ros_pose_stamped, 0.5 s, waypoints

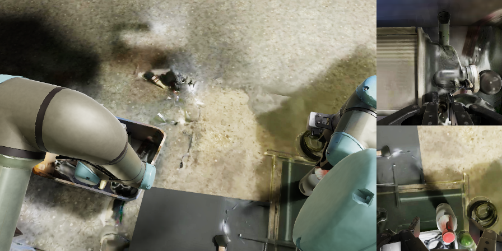R 587 -316 360, 0 1 -100, 100 -8 0, 73. L 559 328 61, 3 4 -100, -11 -99 -4, 14. Camera 182 -8 1219, 44 8 -89, 18 -98 0
right_pose: {position: {x: 0.5869, y: -0.3162, z: 0.3598}, orientation: {x: -0.736, y: -0.676, z: -0.002, w: 0.003}}
right_gripper: {position: 0.0725}
left_pose: {position: {x: 0.5590, y: 0.3276, z: 0.0607}, orientation: {x: -0.998, y: 0.055, z: -0.014, w: 0.021}}
left_gripper: {position: 0.0141}

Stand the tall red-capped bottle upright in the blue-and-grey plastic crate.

right_pose: {position: {x: 0.5869, y: -0.3161, z: 0.3598}, orientation: {x: -0.737, y: -0.676, z: -0.002, w: 0.003}}
right_gripper: {position: 0.0723}
left_pose: {position: {x: 0.5590, y: 0.3277, z: 0.0607}, orientation: {x: -0.998, y: 0.054, z: -0.014, w: 0.021}}
left_gripper: {position: 0.0299}
